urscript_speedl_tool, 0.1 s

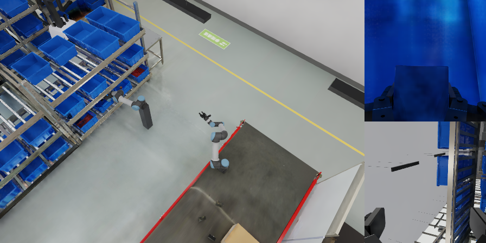R 322 3160 1900, -70 -42 57, -33 91 26, 85. L -1477 3762 2540, -28 92 26, 59 -5 80, 43. Camera 3416, 1 88 48, 100 -1 0

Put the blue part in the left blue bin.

speedl(in_tool([0.000, 0.000, 0.000, 0.00, 0.00, 0.00]), a=5) # right
rq_move(0) # right
speedl(in_tool([-0.038, 0.011, 0.031, 0.09, -0.31, 0.00]), a=5) # left
rq_move(244) # left
